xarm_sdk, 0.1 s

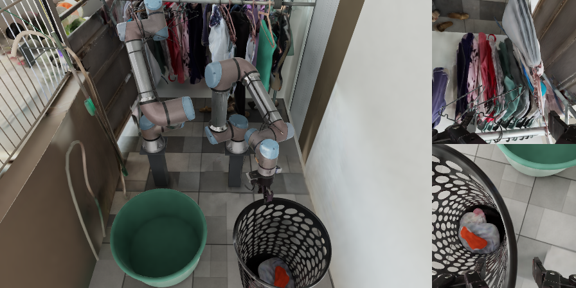R -533 -368 592, -11 -3 -99, 96 26 -11, 62. L 255 197 1125, 82 19 -54, -15 98 11, 88. Camera -1287 -153 1696, 71 1 -71, 1 -100 0
right.set_servo_cartesian([-532.6, -368.0, 592.0, -173.4, 0.0, 105.0])
right.set_gripper_position(598)
left.set_servo_cartesian([255.0, 196.6, 1124.7, 168.4, 56.9, 179.2])
left.set_gripper_position(850)

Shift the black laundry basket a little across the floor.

right.set_servo_cartesian([-533.6, -369.0, 567.9, -173.4, 0.0, 105.0])
